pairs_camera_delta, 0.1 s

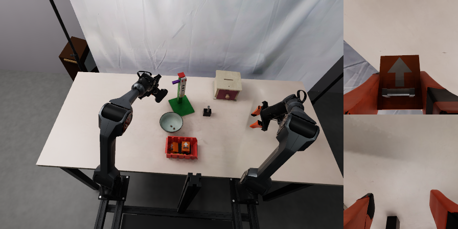R 436 31 1006, -40 36 85, -25 85 -47, 63. L -117 -141 1064, -4 3 100, -66 75 -5, 39. Camera 943, 2 -54 -84

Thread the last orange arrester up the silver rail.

R: position x=+0 y=+0 z=+0 grip=+1 | L: position x=+32 y=+9 z=-35 rotation rx=-0.8 ry=+5.6 rz=-6.0 grip=-39
